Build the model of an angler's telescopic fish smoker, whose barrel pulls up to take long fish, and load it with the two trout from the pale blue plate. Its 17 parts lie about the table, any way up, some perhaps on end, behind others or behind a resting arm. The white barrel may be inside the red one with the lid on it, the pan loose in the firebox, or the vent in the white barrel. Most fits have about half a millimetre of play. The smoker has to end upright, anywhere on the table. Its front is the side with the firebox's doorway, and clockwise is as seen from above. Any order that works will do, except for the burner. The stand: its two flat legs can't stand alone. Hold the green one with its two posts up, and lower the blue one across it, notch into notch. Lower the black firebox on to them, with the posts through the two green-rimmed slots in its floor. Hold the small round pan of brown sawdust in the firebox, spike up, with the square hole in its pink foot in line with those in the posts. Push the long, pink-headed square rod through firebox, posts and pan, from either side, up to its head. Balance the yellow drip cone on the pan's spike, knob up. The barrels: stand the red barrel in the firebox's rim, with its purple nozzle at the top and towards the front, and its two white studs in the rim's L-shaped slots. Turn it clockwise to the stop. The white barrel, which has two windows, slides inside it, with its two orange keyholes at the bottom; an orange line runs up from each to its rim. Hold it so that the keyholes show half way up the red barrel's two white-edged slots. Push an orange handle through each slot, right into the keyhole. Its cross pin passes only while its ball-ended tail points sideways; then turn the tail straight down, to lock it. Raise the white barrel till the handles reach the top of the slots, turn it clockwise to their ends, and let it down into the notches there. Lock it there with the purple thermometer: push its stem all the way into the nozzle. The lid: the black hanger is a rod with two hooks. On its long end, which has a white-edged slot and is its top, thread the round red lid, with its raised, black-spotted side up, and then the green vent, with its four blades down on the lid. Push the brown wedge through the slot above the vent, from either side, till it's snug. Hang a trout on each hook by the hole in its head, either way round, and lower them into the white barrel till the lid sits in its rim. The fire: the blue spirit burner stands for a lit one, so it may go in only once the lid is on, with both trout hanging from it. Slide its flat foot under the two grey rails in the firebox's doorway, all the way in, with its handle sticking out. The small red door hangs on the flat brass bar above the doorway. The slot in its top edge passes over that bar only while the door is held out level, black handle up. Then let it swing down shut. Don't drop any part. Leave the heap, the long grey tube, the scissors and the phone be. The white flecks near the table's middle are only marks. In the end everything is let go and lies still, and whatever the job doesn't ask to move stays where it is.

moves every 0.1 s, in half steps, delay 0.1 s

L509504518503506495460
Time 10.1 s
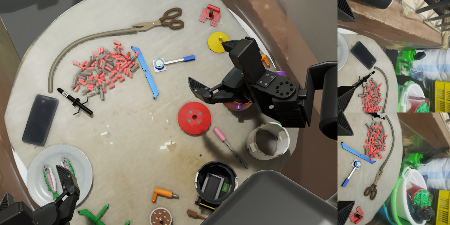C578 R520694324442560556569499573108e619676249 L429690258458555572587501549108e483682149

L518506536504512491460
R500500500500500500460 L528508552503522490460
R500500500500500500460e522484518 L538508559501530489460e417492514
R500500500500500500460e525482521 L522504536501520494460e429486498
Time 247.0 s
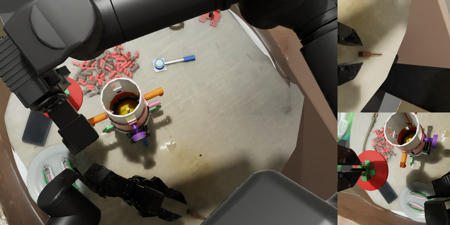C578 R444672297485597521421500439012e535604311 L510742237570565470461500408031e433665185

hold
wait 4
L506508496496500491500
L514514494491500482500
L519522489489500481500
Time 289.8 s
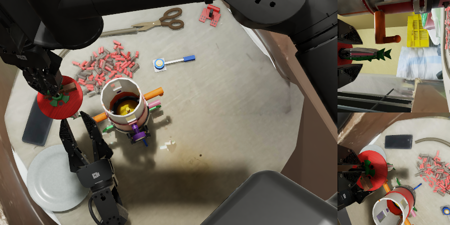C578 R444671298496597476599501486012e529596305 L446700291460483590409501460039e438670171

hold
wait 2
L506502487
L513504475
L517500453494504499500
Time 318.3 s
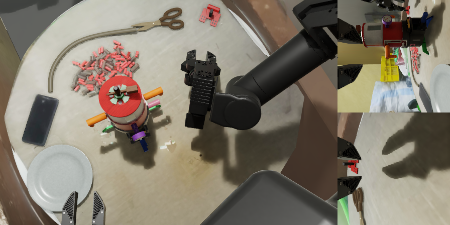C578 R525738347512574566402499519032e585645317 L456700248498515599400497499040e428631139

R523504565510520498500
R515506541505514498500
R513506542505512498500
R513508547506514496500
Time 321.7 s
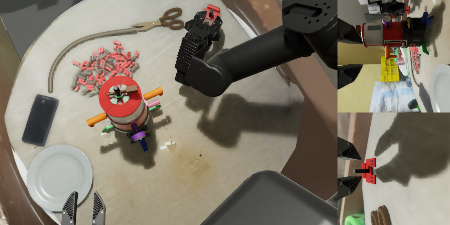C578 R532743376530564571408500539032e576651315 L456700248498515599400497499040e428631139

R508512515
R505510512
R504508511
R503506508
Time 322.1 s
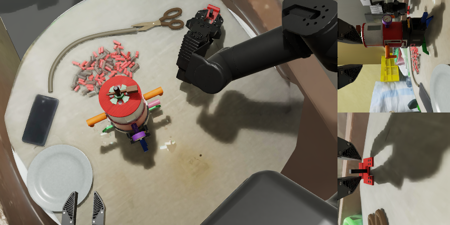C578 R533745378530564571408500539032e576651314 L456700248498515599400497499040e428631139

R504506509
R504506509
R504506509
R502504505500500500468
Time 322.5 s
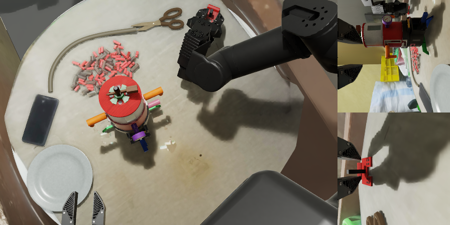C578 R534746379530564571408500540027e576652314 L456700248498515599400497499040e428631139

R501502503500500500468
R500500500500500500477
R500500500500502500493
R500500500500502500493
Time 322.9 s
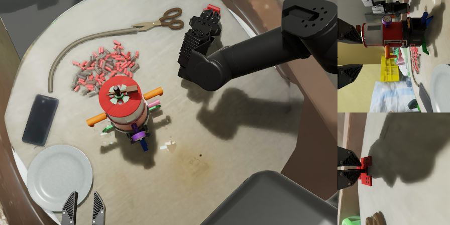C578 R534747379531564571408500540008e576652314 L456700248498515599400497499040e428631139

R499500502500500500493
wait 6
R500486500
R500472500
R478462491499490502493
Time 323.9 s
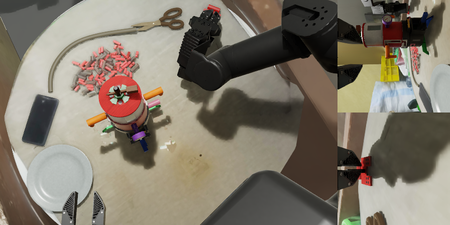C578 R533744379530564571408500539008e577650315 L456700248498515599400497499040e428631139

R459462479498480504493
R456472458499476506493
R468482444499476506493
R476492436499478506493
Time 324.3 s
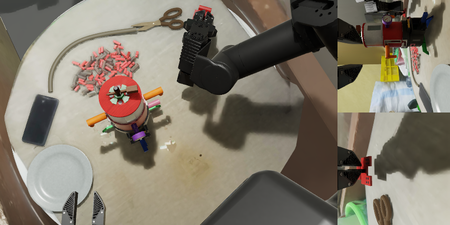C578 R525739370515566574403497523008e582647317 L456700248498515599400497499040e428631139

R483492436501482507493
R490492430503482508493
R496494424503482508493e535512488
R501500449500490504493e527512491
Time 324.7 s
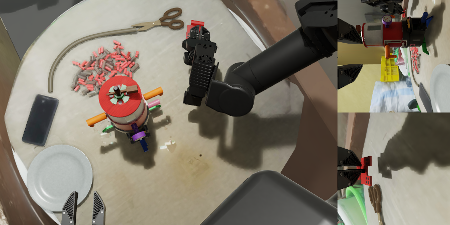C578 R522736358502564577401491510008e586647316 L456700248498515599400497499040e428631139

R503500450499492506493
R494488441506488510493
R498496423504486509493
R500502446502492505493
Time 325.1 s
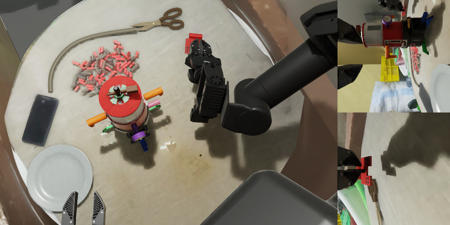C578 R521735347493561579401485502008e589650314 L456700248498515599400497499040e428631139

R497500447504492506493
R491492437509488509493
R493498420507486508493
R496502449502492505493e512524481
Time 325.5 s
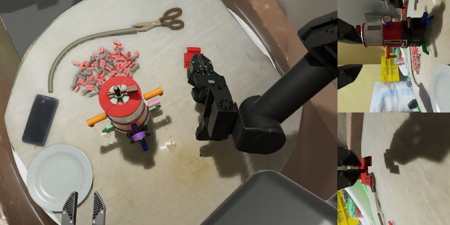C578 R519734334483556581402480493008e590654311 L456700248498515599400497499040e428631139

R494500450504492506493e516528477
R491490442508490511493
R492498427509488509493
R487494427511488510493
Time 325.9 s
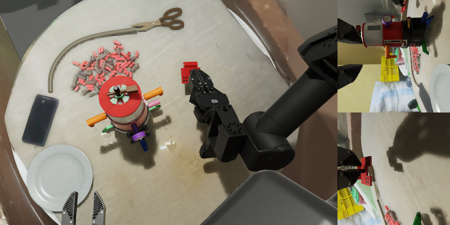C578 R518731324474550582404475486008e592660306 L456700248498515599400497499040e428631139

R484494425511488510493e520548452
R481494426509490509493e528548445
R496502453504496504493
R489500454506494505493
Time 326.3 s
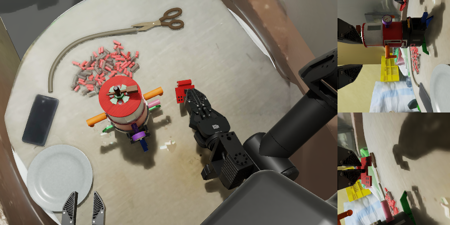C578 R514730310464542584408471475008e594669298 L456700248498515599400497499040e428631139

R477490444511490505493
R471490428511488505493e515540443
R482494455506494505493e530532445
R488500456504498502493
